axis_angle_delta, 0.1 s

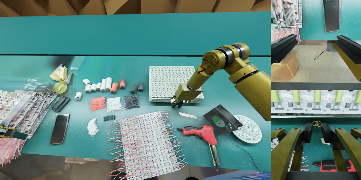R 576 -261 17, 6 1 -100, 3 -100 -1, 23. L 342 479 153, -3 0 -100, -1 -100 0, 91. Camera 296 -59 626, 53 7 -84, 6 -100 -4

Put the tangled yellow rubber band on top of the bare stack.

right position: 0.0 0.0 2.2; rotation: -0.61 0.01 -0.79 0.3; gripper: 0.0
left position: 0.0 0.0 0.0; rotation: 0.26 0.32 0.91 0.1
